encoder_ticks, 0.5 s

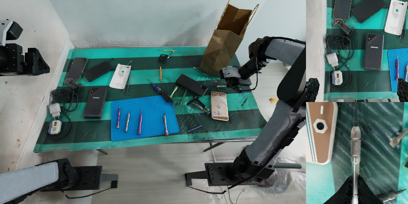R joints -17 124 95 -62 -11 -107, 396 -393 32, 3 19 -98, 100 0 3, 8. L joints 13 78 98 -85 7 10, 273 352 301, 45 -2 -90, 2 -100 3, 93. Camera -5 14 609, 48 -3 -88, -3 -100 1
1859,3455,3125,1338,1920,826,8,2192,2931,3163,1084,2132,2156,93

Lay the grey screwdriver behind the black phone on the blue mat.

1857,3422,3141,1336,1910,824,0,2192,2931,3163,1084,2132,2156,94
